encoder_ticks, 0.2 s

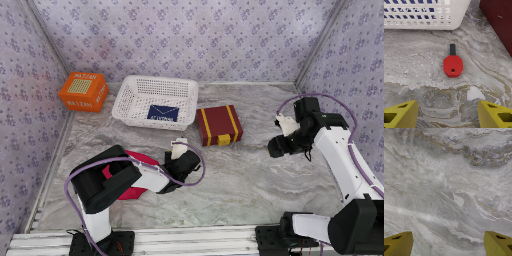R joints -3 73 63 -66 -4 -15, 252 -308 167, 25 5 -97, 20 -98 0, 60. L joints -56 106 41 19 -39 -33, 316 52 39, 83 -5 -56, -8 -100 -2, 50. Camera -122 35 848, 57 -4 -82, -4 -100 2
2012,2873,2765,1295,2000,1874,60,1414,3259,2511,2269,1600,1674,50

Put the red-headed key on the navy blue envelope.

2012,2873,2765,1295,2000,1874,60,1467,3336,2567,2342,1647,1728,50
